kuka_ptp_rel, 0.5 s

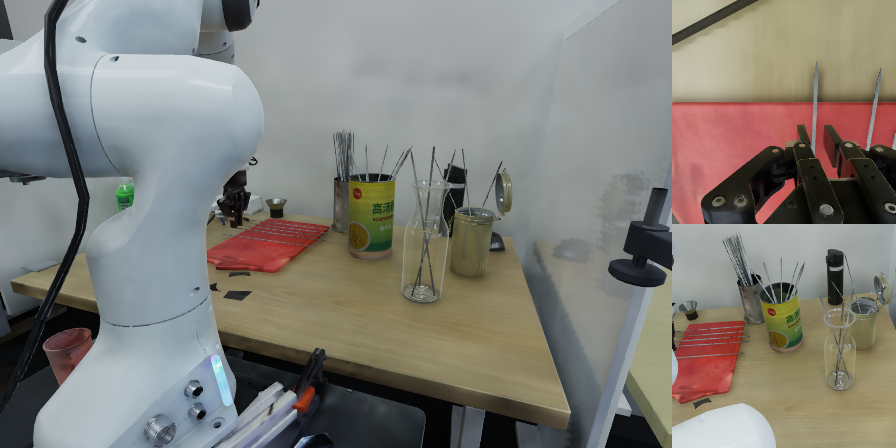R joints 33 42 3 -97 -1 139 118, 550 400 61, -1 4 -100, 99 11 0, 20. Camera -218 -335 386, 85 43 -31, 45 -89 0

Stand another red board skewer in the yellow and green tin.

PTP_REL {A1 0.38, A2 1.65, A3 -0.15, A4 0.99, A5 -0.21, A6 0.44, A7 0.52}
GRIP(19.7)
